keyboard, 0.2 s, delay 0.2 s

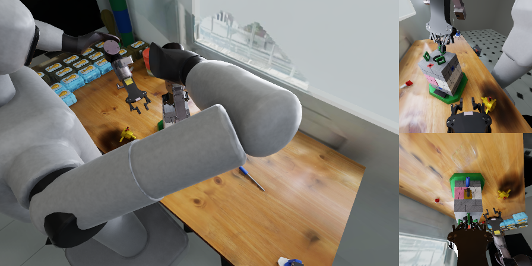R -84 527 553, -9 91 40, -98 0 -22, 6. L -237 625 627, 45 64 -63, -81 -1 -59, 29. Camera 735, 0 78 62, 100 0 0

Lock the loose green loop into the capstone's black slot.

R> a1 f2 x6
